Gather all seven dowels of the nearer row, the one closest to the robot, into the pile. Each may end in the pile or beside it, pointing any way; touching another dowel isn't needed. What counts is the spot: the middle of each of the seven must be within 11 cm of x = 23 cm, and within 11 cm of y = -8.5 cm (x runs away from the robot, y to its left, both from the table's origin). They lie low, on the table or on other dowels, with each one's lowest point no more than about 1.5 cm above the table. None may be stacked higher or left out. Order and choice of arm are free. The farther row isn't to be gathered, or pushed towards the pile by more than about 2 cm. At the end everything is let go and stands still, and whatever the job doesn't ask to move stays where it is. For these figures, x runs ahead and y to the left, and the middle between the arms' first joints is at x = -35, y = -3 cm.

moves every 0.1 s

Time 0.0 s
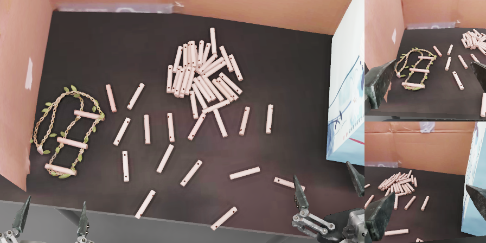C570 R558711307476526594597498525089e592656154 L451712295507529595600504492088e443657140

R499505505496501500460 L504503506496499499460
R498510510491502500460 L507506511492499498460
R495512517488502499460e523525521 L514505520488498498460e488530518
R494515522485502498470e527537530 L517508524485498499471e487544528
R489517521485500495481 L523505524486501501483
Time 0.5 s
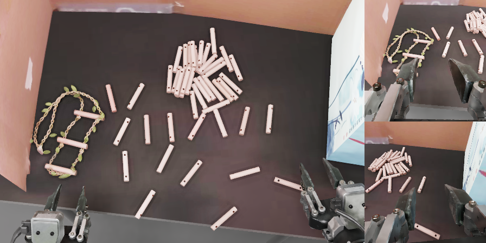C570 R557721311482549585598499522036e599665163 L456720302505551586600500494036e437669150

R490516521487500492491 L522507521485501504492
R490517517488498490500e512545543 L520508515487503508500
R491516515489497489500e573525578 L520506512489506510500e361508614
R491518510490494487500 L517511503488511514500e360484637
R492521505489489483500e608480634 L512515498487513517500e393473643
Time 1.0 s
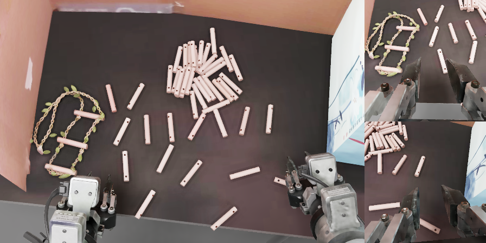C570 R553732316490570571596487525031e620678196 L467725307504570572599508486031e404680186

R496520502489487482500e576471628 L504516494488515520500e428465628
R499516504491487482500e544470610 L501512496491515519500e459465605
R499512504492487485500 L504506498493514514500
R498511503492487487500 L506505498493514512500
R500509502492487488500 L504505498493515511500e492458571
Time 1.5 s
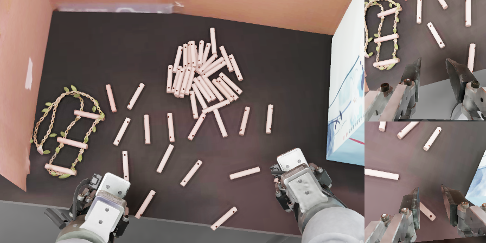C570 R553741313497584554582471549031e638664247 L470731302502583556587526458031e383664234

R501508502491487488500e501457575 L502504498493515511500e497452568
R503506503491487489500e496451572 L499504499492514510500
R504505505490487490500 L501503499492515509500
R505505504489487491500 L499503500491515508500e512438555
R504503506490486492500 L498502501490515508500e518432552
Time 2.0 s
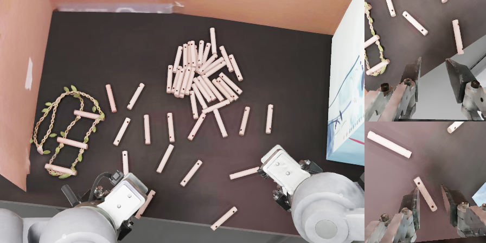C570 R553746310501594535564473572031e633641279 L473735298503593538568526432031e385638263

R506502505489487492500e470432557 L495501504491514508500
R507501505488488492500e463432552 L496502504490514507500
R507498509495492495500 L495501504494507504500e523452525
R507499508494492496500 L494500508495507504500
R505504498487490495500e460453529 L497503500489511504500
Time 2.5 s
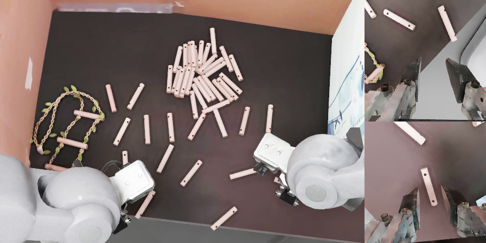C570 R554748308504599515547485587031e619617297 L473736297503598520551516415031e396613279

R507501506487489494500e447446533 L497501506488512504500e540447522
R509501508487489494500 L494500509488512504500e543450520
R509500508489492495500 L493500510491509504500
R507500507492494497500e465478512 L495501510493506503500
R504500506497497498500e479487507 L498501505496503501500e517487506
